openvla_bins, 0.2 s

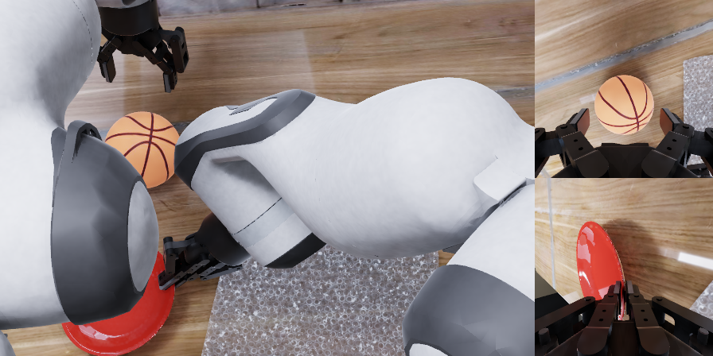R -128 135 923, -67 52 53, 71 23 67, 5. L -180 -139 963, -2 62 79, 98 18 -12, 79. Camera 894, 0 -56 -83

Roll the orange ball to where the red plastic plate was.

129 123 122 126 126 132 1 128 128 128 128 128 128 237
